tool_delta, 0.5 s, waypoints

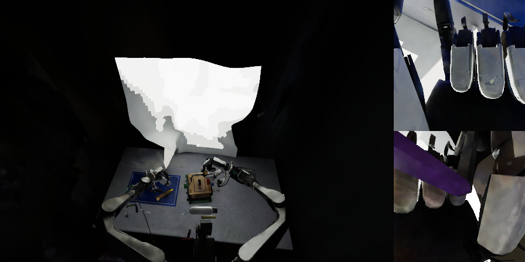R 51 959 473, -72 -44 -54, 57 7 -82, 23, tips 43 97 69, 47 47 75, 26 76 6, 41 75 -7, 54 72 -21. L -187 1152 511, 93 34 9, -24 41 88, 36, tips 45 -102 69, 44 -40 71, 25 -71 7, 30 -78 -18, 50 -69 -22. Camera 1209, 0 77 64, 100 -1 0

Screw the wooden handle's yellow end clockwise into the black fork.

R500500500500500500477i500500500 L555472430455536509506t500500500i500500500r500500500
